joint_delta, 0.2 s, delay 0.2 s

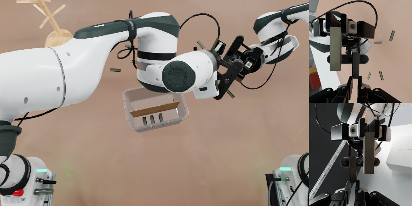R joints -20 44 31 -123 59 53 -58, 276 -252 346, -61 45 65, -50 42 -76, 13. L joints -81 21 16 -104 43 159 24, 341 -179 311, 54 -44 -72, -57 44 -69, 14. Camera -93 20 1037, 36 1 -93, -1 -100 -1

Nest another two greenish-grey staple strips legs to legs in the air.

R507547497534508485528487 L476479515500530470474486
